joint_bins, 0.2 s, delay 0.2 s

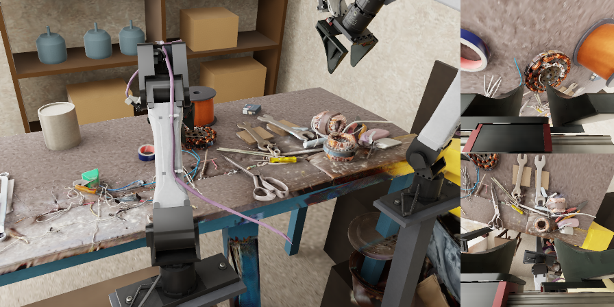R joints 18 74 91 -75 3 5, 254 -234 268, 51 12 -85, 22 -98 0, 86. L joints -19 137 121 -55 4 -62, 490 102 50, 30 -16 -94, 63 -70 32, 52. Camera -524 470 570, 78 -39 -48, -45 -89 0

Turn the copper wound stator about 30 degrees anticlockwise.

128 128 128 128 128 128 255 128 127 127 129 128 128 152
